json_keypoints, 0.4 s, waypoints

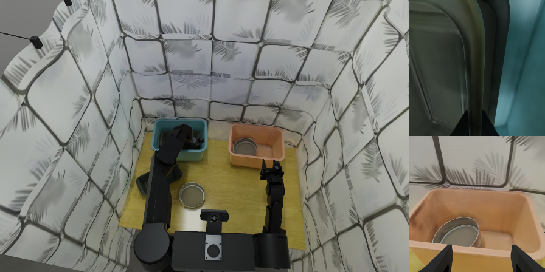R 444 -288 289, 98 1 -19, 1 -100 -1, 50. L 632 163 110, 15 18 -97, -99 -5 -16, 9. Camera -133 39 1378, 55 0 -83, 3 -100 2
{"right": {"points": [325.8, -290.0, 312.2, 443.1, -253.5, 289.6, 444.0, -323.3, 289.2]}, "left": {"points": [614.4, 141.9, 226.8, 617.7, 162.6, 107.7, 646.5, 164.0, 112.4]}}

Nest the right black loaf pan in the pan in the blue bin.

{"right": {"points": [325.7, -289.8, 312.0, 443.1, -253.3, 289.3, 443.9, -323.2, 288.9]}, "left": {"points": [614.0, 141.6, 218.4, 621.6, 162.6, 100.1, 641.3, 163.6, 103.2]}}
